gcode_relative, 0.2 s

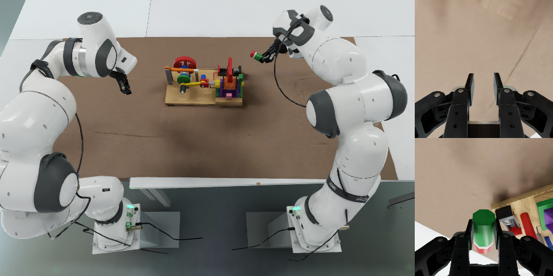R 659 -239 120, 21 46 -86, -88 48 4, 30. L 430 341 204, 1 0 -100, -95 -32 -1, 28. Camera -179 1 1049, 42 2 -91, 0 -100 -2

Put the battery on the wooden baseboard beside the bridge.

T1 G91 G1 X1.7 Y19.6 Z3.9 A2.6 B-1.1 C3.8 S0.1
T2 G91 G1 X0.0 Y0.0 Z0.0 A0.0 B0.0 C0.0 S27.6
